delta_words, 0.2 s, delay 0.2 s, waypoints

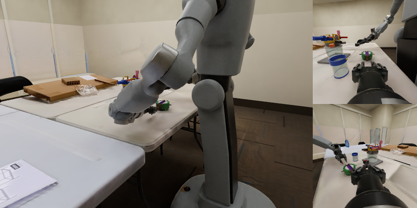R 47 276 1247, -88 27 -38, -40 1 92, 10. L -11 337 1026, 43 26 86, 89 0 -45, 31. Camera 371, 0 29 96, 100 0 0

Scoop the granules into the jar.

R left 15 up 8 near 22 ccw 4 tipleft 1 close 10 L right 0 tipaway 1 open 1
